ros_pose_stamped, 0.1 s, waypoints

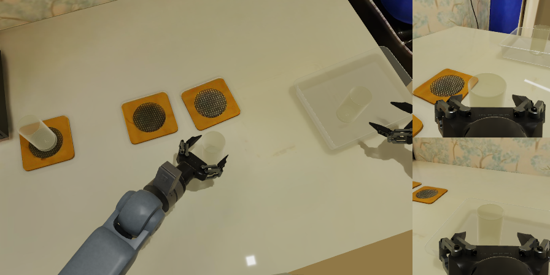R 454 -465 120, 76 44 -47, 50 -87 0, 90. L 462 -7 87, 58 -67 -47, -76 -65 -1, 89. Camera 128 82 976, 38 -8 -92, -20 -98 0
right_pose: {position: {x: 0.4538, y: -0.4652, z: 0.1199}, orientation: {x: -0.829, y: -0.222, z: -0.496, w: 0.131}}
right_gripper: {position: 0.0903}
left_pose: {position: {x: 0.4620, y: -0.0069, z: 0.0873}, orientation: {x: 0.777, y: -0.362, z: 0.470, w: 0.213}}
left_gripper: {position: 0.0890}

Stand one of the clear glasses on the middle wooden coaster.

right_pose: {position: {x: 0.4537, y: -0.4654, z: 0.1199}, orientation: {x: -0.828, y: -0.226, z: -0.495, w: 0.134}}
left_pose: {position: {x: 0.4674, y: -0.0145, z: 0.0813}, orientation: {x: 0.777, y: -0.363, z: 0.468, w: 0.214}}
left_gripper: {position: 0.0897}
